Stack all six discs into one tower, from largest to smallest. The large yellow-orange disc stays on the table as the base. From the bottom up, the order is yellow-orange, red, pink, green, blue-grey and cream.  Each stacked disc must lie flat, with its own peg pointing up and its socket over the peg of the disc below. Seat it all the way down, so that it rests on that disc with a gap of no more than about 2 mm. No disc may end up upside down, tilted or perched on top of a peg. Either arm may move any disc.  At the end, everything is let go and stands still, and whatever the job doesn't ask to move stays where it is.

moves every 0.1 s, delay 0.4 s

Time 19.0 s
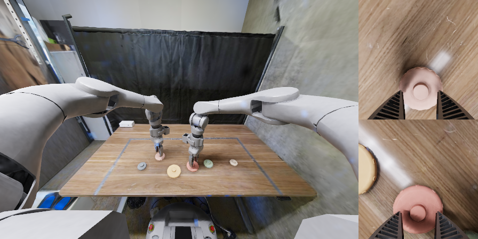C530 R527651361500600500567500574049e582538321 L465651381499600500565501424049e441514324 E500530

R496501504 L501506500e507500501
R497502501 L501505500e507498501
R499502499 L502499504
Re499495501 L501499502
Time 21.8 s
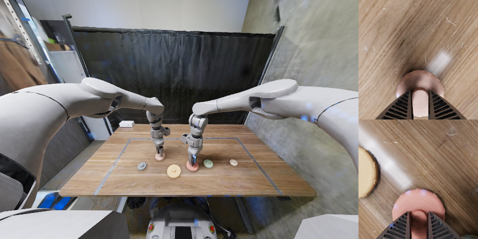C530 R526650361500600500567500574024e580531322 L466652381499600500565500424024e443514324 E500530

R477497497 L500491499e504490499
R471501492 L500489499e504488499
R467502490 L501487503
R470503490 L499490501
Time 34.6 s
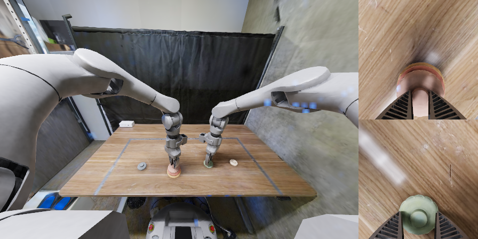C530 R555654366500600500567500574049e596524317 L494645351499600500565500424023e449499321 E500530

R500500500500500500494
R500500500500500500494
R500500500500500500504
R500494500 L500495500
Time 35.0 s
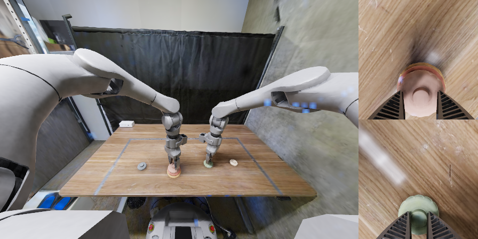C530 R555654366500600500567500574024e596523317 L494645351499600500565500424049e449499321 E500530

R500488500 L500489500
R498478500 L496482501
R496472499 L493479501
R485474498 L483484502
R476478495 L474491502
R481486495 L478496502
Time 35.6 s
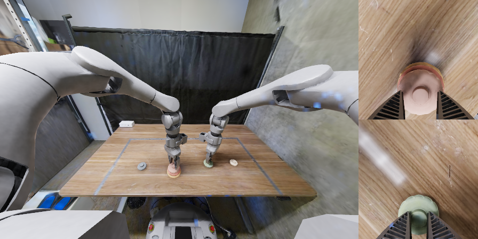C530 R555650365500600500567500574024e596521317 L493642352499600500565501424049e448497320 E500530

R480490494 L477499501
R472492492 L471502502e474504497
R469492492 L469503502e473505496
R470493493 L470504500
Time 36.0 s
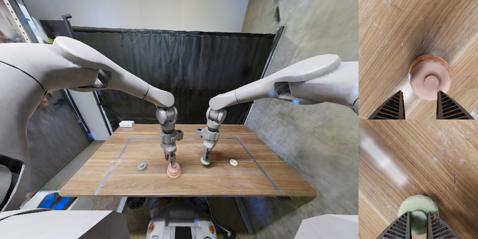C530 R547642364500600500567500574024e593517318 L486638353499600500565501424049e441494319 E500530

R469492492 L468504500
R469492492 L467504500
R468492493 L468503501
R467492493 L467503502
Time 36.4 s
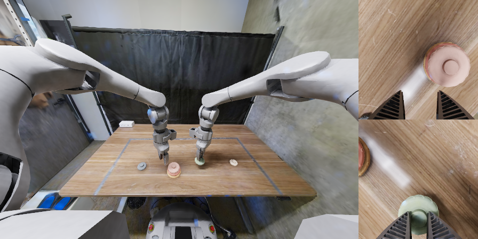C530 R534640361500600500567500574024e586516320 L475639355499600501565501424049e433495317 E500530

R468492493 L467503502
R467492494 L467503501
R465492494 L467503501
R466492495 L469503502
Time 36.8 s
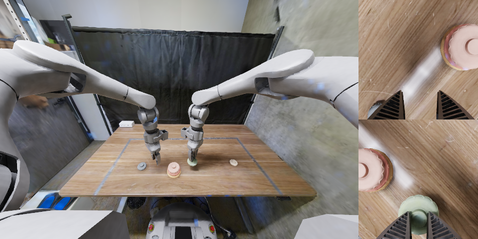C530 R521637357500600500567500574024e577515322 L462641356499600500564501424049e425496315 E500530

R470493496 L473502502
R475494496 L478501503
R480495496 L482501504
R484496497 L486501504
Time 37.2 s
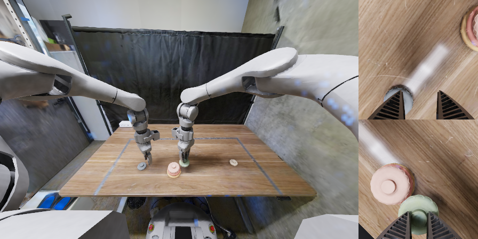C530 R507635354500600499567500574024e568514323 L449642357499600500564501424049e418497312 E500530

R490497497 L490500503
R493500497 L491500503
R495502498 L491500503
R496504499 L492500502
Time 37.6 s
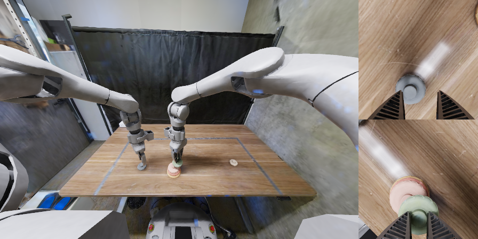C530 R498633353500600500567500574024e561514323 L441643357499600500565500424049e415497310 E500530

R496504498 L493499502
R497504498 L494499502
R497503499 L495500503
R497503499 L494500503
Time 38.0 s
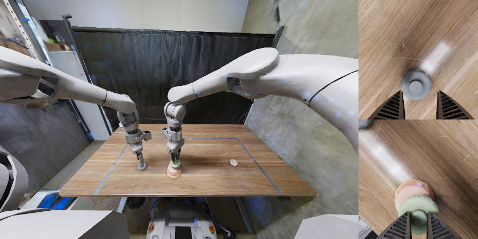C530 R496634352500600500567500574024e558514323 L438644358499600500565500424049e413498309 E500530

R497504499 L494500502
R498503500 L496500502
L498499502
hold
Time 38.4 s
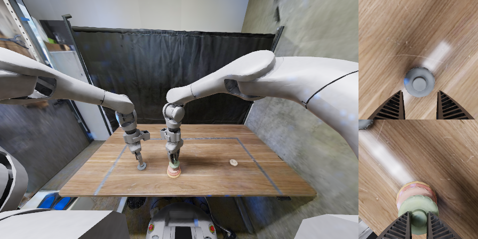C530 R494635352500600500567500574024e557516323 L436644358499600500565500424049e412498309 E500530

hold
hold
hold
R501502500 L501503502
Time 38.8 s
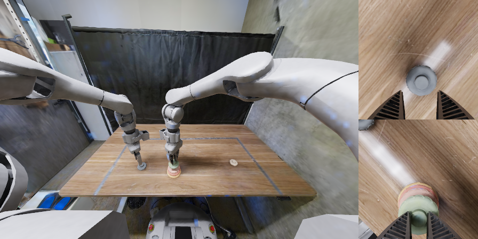C530 R494636352500600500567500574024e556516322 L435644358499600500565500424049e412498309 E500530

R501503500 L503506502
R500504501 L505509502
R500504502 L507510503
R500504502 L507512502
R500504501 L506512501
R500503501 L504508501
R500503501 L503507501
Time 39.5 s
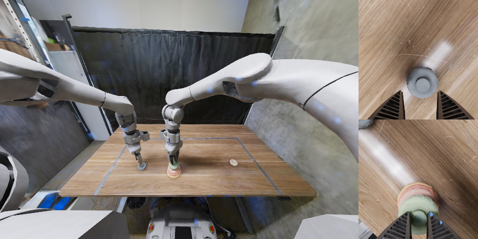C530 R494637351500600500567500574024e556517323 L436647359499600500565501424049e413499310 E500530

R500504501 L503507501
R499503501 L503506501
R499503501 L503505501
R500504501 L502505501
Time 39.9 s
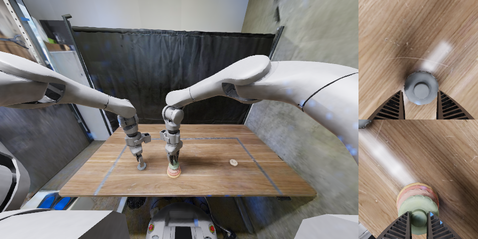C530 R494638352500600500567500574024e556518323 L437650359499600500565500424049e414502312 E500530

R500504501 L502504501
R500504501 L502504501
R500504501 L502504502
R500503501 L502503502
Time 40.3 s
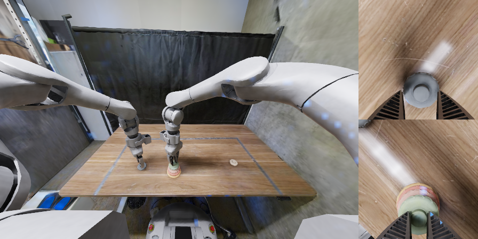C530 R494639352501600500567500574024e555519323 L437652359499600500565500424049e415503312 E500530

L502501501e496503499
L502500501e496502498
L498502497
hold
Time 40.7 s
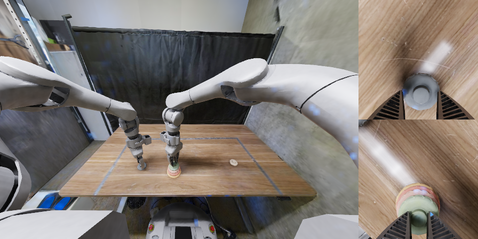C530 R494641352500600500567500574024e555519323 L437654359499600499565500424049e415504313 E500530

hold
hold
hold
hold
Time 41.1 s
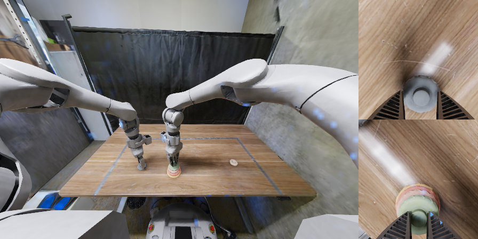C530 R494641352500600500567500574024e555520323 L438654360499600500565500424049e415505313 E500530

hold
hold
R500500500500500500526 L500500501500500499468
R500500500500500500526 L500500501500500499468
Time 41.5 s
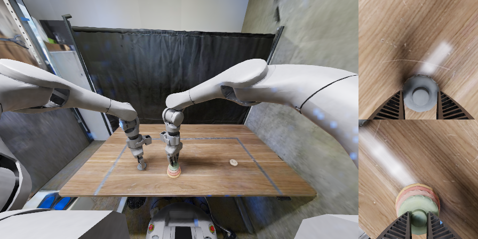C530 R494641352500600500567500574024e555520323 L437654360499600500565500424049e414505313 E500530

R500500499499500500517 L502500500500500499486
L501500501501500500494
R501500498 L501500501500500500494
L501500501500500500494
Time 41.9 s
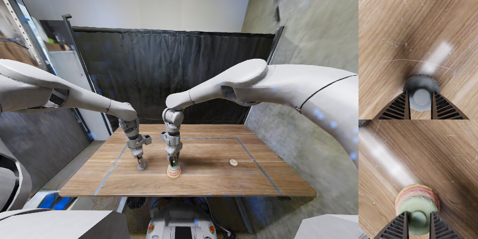C530 R494641352500600500567500574046e555520323 L437654359499600500565500424024e414505313 E500530

L501500501500500500504
R500493499 L501496500
R500486500 L501492500
R510482502 L500487500
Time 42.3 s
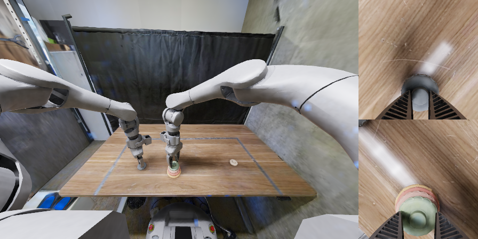C530 R494641352500600500567500574049e555520323 L437654360499600500565500424024e414505312 E500530

R521483505 L499484500
R530490507 L502482499
R535496507 L505482498
R530499506 L505485499
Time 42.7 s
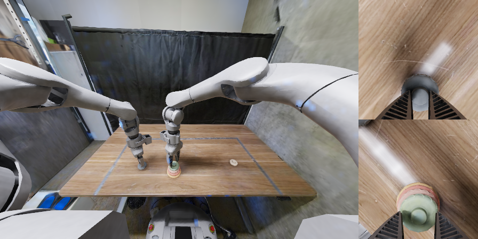C530 R495637351500600499567500575049e558518323 L438651360499600500565501424024e414503312 E500530

R529500507 L508487499
R532501508 L513488498
R535501508 L515489498
R521500506 L508493499
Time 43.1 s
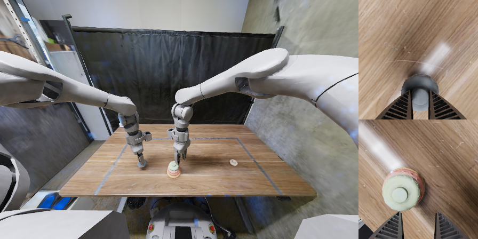C530 R508636353501600499566500575049e568514323 L439645359499600500565500424024e414500311 E500530

R522500506 L511494498
R529501507 L517493497
R536502508 L521493496
R522500505 L512496497
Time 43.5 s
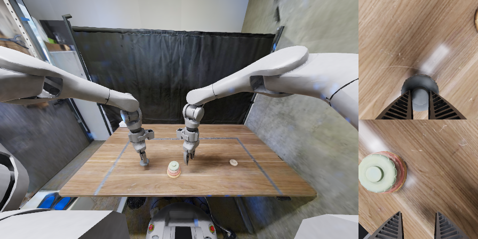C530 R520637354501600499567500575049e578513322 L444642359500600500565500424024e415498311 E500530

R523500504 L513496496
R531501505 L519495495
R537502506 L522494495
R523500504 L513496496
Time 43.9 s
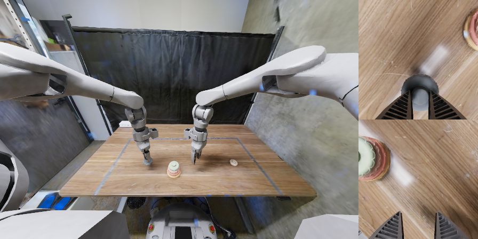C530 R531638356500600499567500574049e586513320 L451639358500600501565501424024e418496312 E500530

R524500504 L513496497e513492503
R532501505 L519495496e517490504
R538502505 L523492500
R523500503 L514495501
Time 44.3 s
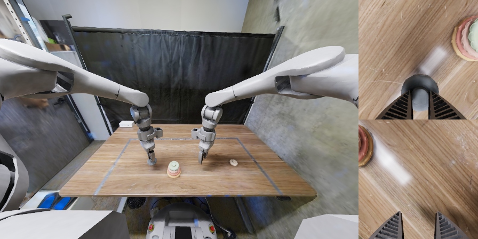C530 R543639358500600499567500574049e594514317 L459637357500600500565501424024e422495313 E500530

R523500503 L515495501
R531501505 L520494500
R536502506 L524492500
R521500505 L515495501
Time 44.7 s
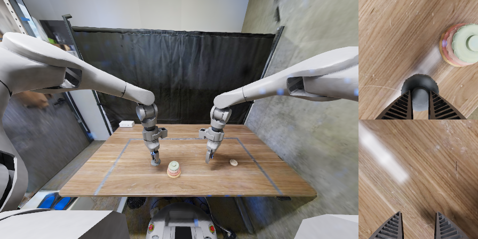C530 R554640359500600499567500574049e601514313 L465635355499600499565500424024e427493315 E500530

R521500505 L515495501
R529501507 L520493499
R534501508 L525492499
R520499507 L516495501
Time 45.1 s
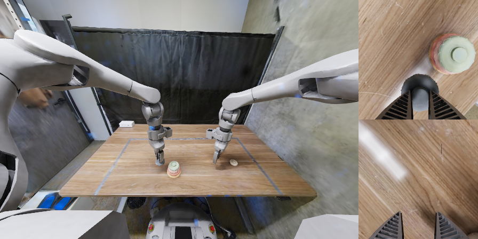C530 R566641360501600499567500574049e607515310 L473633354499600499565500424024e432491316 E500530

R521499507 L515495501
R530501508 L518494500
R535501509 L522493500
R520499508 L514495501
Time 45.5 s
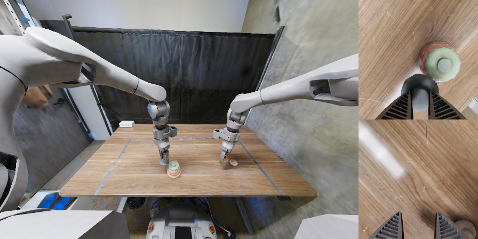C530 R578642361501600498567501574049e611515306 L480631353499600499565500424024e437490316 E500530

R519499508 L513497501
R523500507e510505491 L514497501
R523500507e510506491 L514497501
R518502503 L511498500
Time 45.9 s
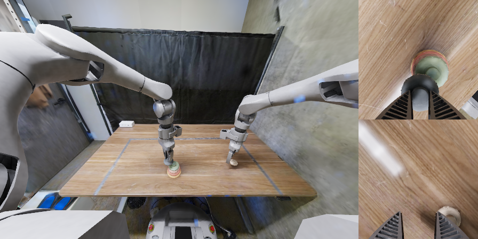C530 R589643362501600498567501574049e615515303 L487630352499600499565500424024e442489317 E500530

R511502502 L508498500
R509501503 L505500501
R509501503 L504502502
R509501503 L504504501
